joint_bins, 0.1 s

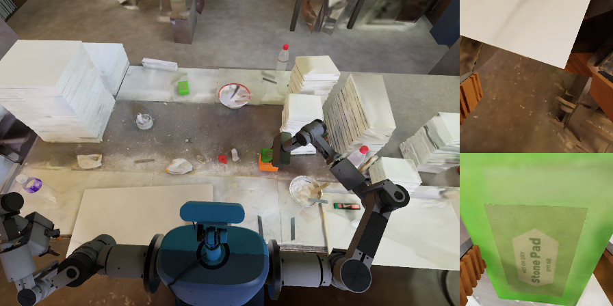R joints 25 61 -68 96 78 131, 502 -227 118, 31 21 -92, -95 7 -31, 55. L joints -47 -35 -107 -92 138 75, 70 639 67, -18 -25 -95, -87 -41 27, 68. Camera -103 -46 1084, 53 2 -85, 4 -100 1

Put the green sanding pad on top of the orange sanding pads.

126 141 154 136 137 113 179 128 128 128 128 128 128 254
